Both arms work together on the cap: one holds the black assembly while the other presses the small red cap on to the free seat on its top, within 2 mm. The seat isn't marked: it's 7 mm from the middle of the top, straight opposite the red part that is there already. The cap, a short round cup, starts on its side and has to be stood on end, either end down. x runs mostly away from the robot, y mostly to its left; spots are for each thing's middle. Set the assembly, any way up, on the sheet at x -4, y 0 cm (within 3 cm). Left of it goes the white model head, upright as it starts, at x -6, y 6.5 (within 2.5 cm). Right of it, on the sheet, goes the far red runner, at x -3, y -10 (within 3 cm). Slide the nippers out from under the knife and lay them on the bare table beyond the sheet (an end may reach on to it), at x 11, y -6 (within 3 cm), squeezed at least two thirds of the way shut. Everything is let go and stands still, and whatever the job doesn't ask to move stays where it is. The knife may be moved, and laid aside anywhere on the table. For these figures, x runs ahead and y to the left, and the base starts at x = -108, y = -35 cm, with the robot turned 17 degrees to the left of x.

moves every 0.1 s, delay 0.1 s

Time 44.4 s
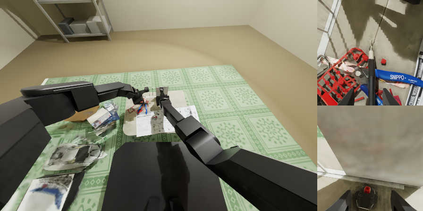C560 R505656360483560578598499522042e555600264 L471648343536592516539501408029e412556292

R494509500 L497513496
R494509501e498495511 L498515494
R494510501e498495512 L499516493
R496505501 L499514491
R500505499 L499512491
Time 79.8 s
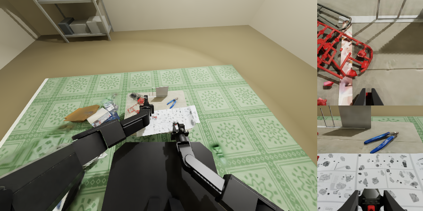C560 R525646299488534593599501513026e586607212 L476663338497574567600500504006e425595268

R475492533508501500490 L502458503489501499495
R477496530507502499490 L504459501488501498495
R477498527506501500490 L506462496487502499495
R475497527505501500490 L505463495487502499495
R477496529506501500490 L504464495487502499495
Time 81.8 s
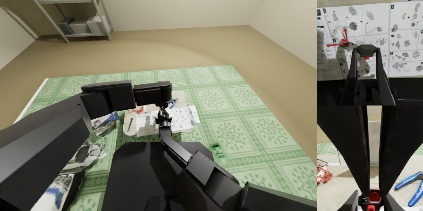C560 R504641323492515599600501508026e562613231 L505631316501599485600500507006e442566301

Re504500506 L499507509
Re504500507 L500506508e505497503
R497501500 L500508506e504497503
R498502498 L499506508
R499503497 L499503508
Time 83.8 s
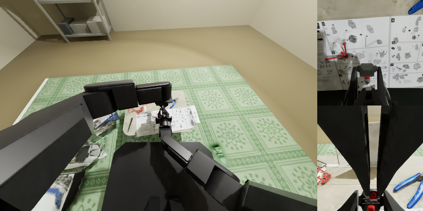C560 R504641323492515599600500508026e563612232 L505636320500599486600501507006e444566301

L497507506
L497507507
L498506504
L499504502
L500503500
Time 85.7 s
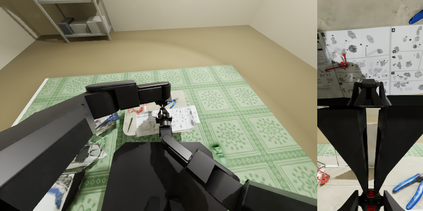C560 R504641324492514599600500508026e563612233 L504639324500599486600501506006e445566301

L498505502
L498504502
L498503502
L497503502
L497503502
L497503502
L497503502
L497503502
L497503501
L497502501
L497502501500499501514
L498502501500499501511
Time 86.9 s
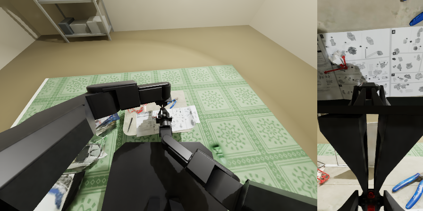C560 R505641324493515599600500507026e563612233 L505640324500599486600501506006e445566301

L498502501500499501509
hold
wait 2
L500496500
L501491501
L496480502
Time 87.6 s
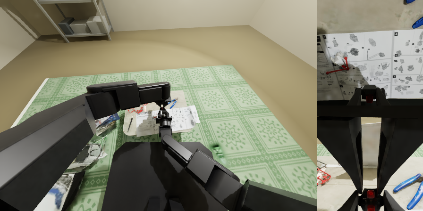C560 R504641324492514599600500508026e563612233 L504640324499599486600502508015e445566301

L492467507
L482476513501502498500
R501502500 L468494518
R501502500 L466505513
L467507513
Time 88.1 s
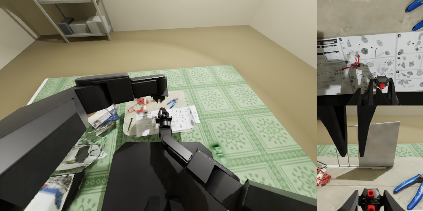C560 R504641324492514599600500508026e563612233 L497632329500599487600501506015e439560303

L468508514
L467508514
L468509514503501501510e481494498
Re503500505 L474509514507505500510e482495497
R500506499492498499490e509499508 L476508514510509501518
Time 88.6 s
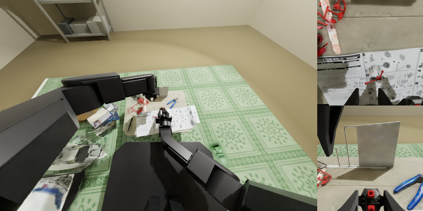C560 R504641324493514599600500507026e564612233 L485636335501599489600500503022e430559302

R498511497485495497490 L479507513511510501513
R501504501485495497490 L482509509511511501519
R500501503486495498490 L486509506511512500513
R499500502486495498490 L486511504510512500520
R499503500485496498490 L485515502509512500514
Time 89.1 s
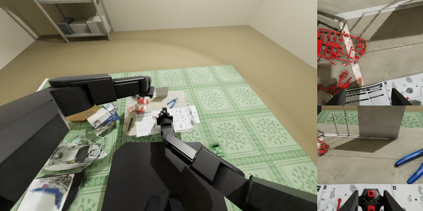C560 R505649321488545589599499513026e569611237 L477639345500599512599502486050e423558300

R498503501485495498490 L484515501509512500519
R498504501485495498490 L484514502510511500513
R500504502485495498490 L483514503510511501519
R500507501484495498490 L485514502509512501514
R500514502492497499490 L485514501508510500520
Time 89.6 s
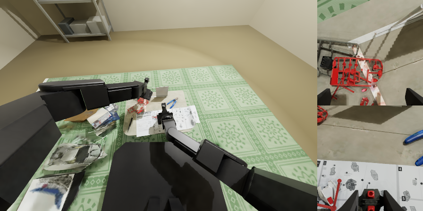C560 R505654319485571568598500522026e573609245 L471644350504595532594507466080e417559296

R500520504 L484514501507507501514
R502529497 L482514501505505502507
R501521496e492504494 L487511498502503502500
R498511496e493504494 L489513498501501501500
R498505497 L491516498
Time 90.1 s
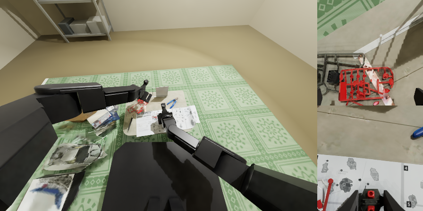C560 R505660321483573566597500524026e573608247 L468647352509591542589511457096e414560294

R499504498 L490518497500501502500
R500503499 L493515497
R500503499 L495513497
R499503499 L497513497
R499503498 L499513496500502500500
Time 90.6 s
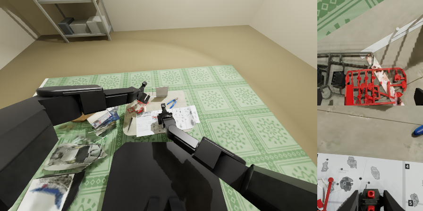C560 R505660321484574566597500524026e572608247 L464652353508590543589513457096e414562293

R499502498 L502513496
R500502499 L502511495
L502508495
L503505496
L503505496
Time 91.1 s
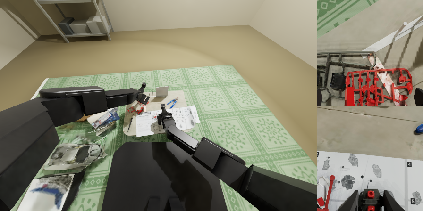C560 R505661320484574565597501524026e572609246 L464654353508590543589513456096e415563293

L503505496500501501505
L503504496
L504504495
L502503497
L502501498
L502501499
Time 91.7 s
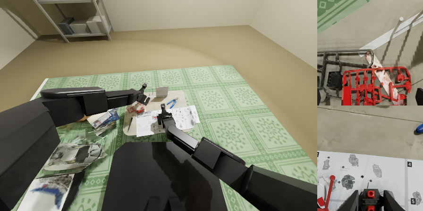C560 R504661320484574565597501524026e572609246 L464655352508590543589513455099e416564293

L501501499
hold
hold
L501501499
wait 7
R500503500 L501503500
R500505500 L502505500
R501505500500501500514 L502506500500501499500
R501503500 L502507500
R500502500500500500511 L498507502
L497508502
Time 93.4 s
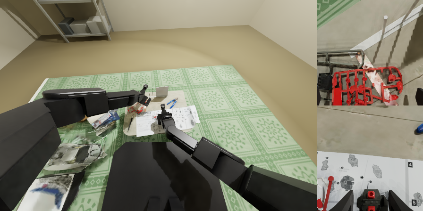C560 R504661320484574566597500523037e571609246 L466657351510590543588512454099e416565293

R501495499 L497506503
R501489499 L496505503
R499484501 L495504503
R500485502 L495504503
R502489501 L496504503
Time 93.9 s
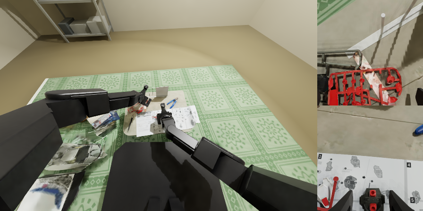C560 R504659320484575565597501522038e571609246 L467658351510590543588512454099e417566293

R502491500 L496504503
R501491499 L497504502
R500490500 L498503501
R501490500 L500503500
R501493501 L500502500
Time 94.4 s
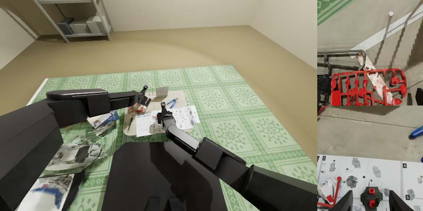C560 R504655319484575565597501522038e572608246 L466659352509590543588513455099e418566293

R501496502
R501498501
R501498501
R501498501
R502498501
R502498502
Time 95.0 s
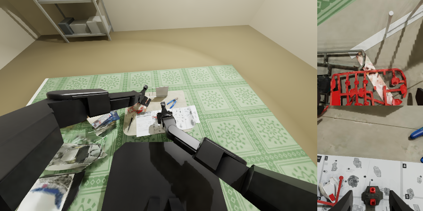C560 R504654319484575565597501523038e573608246 L466659352509590543588513455099e418566293

R501498502
hold
hold
hold
hold
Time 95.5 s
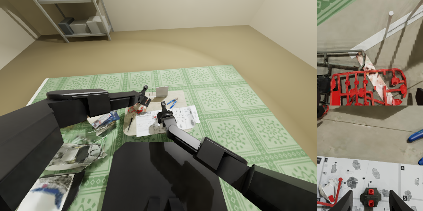C560 R505653320484574565597500523038e573608247 L466659352509590543588513455099e418566293

L500503500500501499500
L500504501
L498507500
L499508500
L500509499
L500507500
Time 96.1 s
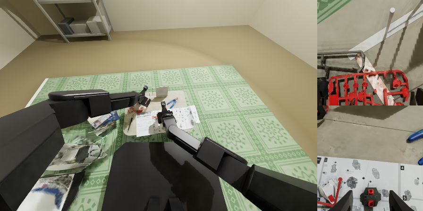C560 R505653320484574565597500523038e573608247 L466661352511590543588512454099e418567293

L499504500
hold
hold
hold
L499501500500500500461
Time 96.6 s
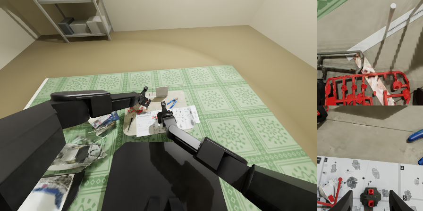C560 R505653320484574565597500523038e573608247 L466662352510590543588512454099e419567293

L499501500500500500461
L499501500500500500475
L499501500500500500479
L499501500500500500479
L499501500500500500479
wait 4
R510496491501499501500 L502487497
R520491482502497502500 L506473495
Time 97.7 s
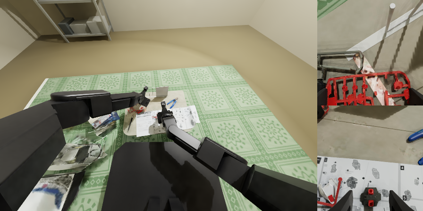C560 R505653320484573566597500524038e575608246 L466662352510590543588512454083e419567293

R528490475503496501500 L513462494
R527494468501496501500 L521469492502502498490
R522490470502496502500 L529481485503502498490
R521487473503496503500 L537492475501504498490
R513494482500498502500 L527497481500504498490
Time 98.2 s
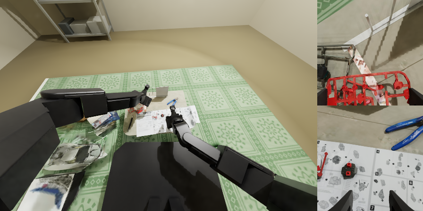C560 R518646310479569569595500530038e591604238 L470652347508589544589514456083e416565292

R515496481500498502500 L531500479499503498490
R517491479502497503500 L534498478
R528492471501497502500 L543498472500504497490
R520498480e519492478 L535498478500505496490
R516494484500499501500e516492479 L532499481500503496490
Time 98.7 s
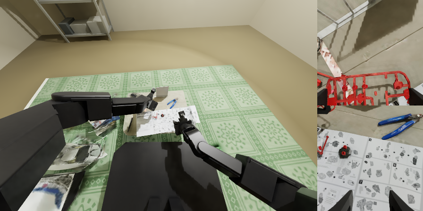C560 R528642301473566570593500536038e604599229 L482652337509590543588513454083e420568292

R517489481502498503500 L532497484502501496490
R526489474502497502500 L544498478502502495490
R521498481 L536498482500503495490
R516495484500499501500 L534497484500503495490
R516490480502498503500 L532496486502501496490
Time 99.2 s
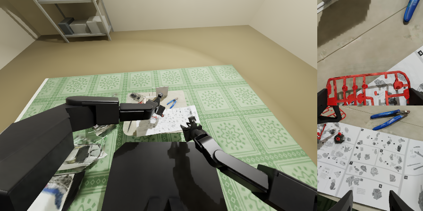C560 R536637293469563572592500540038e615590221 L495653330513589544588510454083e427574292

R527491472501497501500 L541497479501502495490
R520498481 L536497481500503495490
R516495484500498501500 L533496485501502496490
R517490481502498503500 L531497486502501496490
R529491473501497501500 L541498479501502495490
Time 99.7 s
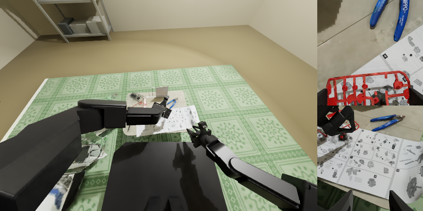C560 R545632285464558573590501544038e624581216 L506653325517587547589507455082e434578291

R519497481 L530499483500502497490
R507501493 L529498486501502497490
R498501499 L528498488503500497490e518514492
R498501500 L534499482501501496490e522516490
R498501500 L529502483499500496490
